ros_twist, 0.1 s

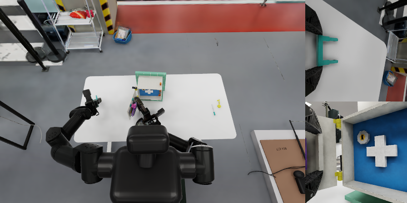R 530 113 119, 84 54 0, 0 1 -100, 70. L 583 466 7, 66 25 -71, 35 -94 0, 63. Camera -122 -30 1256, 49 1 -87, 1 -100 -1

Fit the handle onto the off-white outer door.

right_twist: {linear: {x: 0.000, y: 0.000, z: 0.000}, angular: {x: 0.00, y: 0.00, z: 0.00}}
right_gripper: {position: 0.029}
left_twist: {linear: {x: -0.015, y: -0.011, z: 0.091}, angular: {x: -0.01, y: 0.05, z: -0.01}}
left_gripper: {position: 0.022}
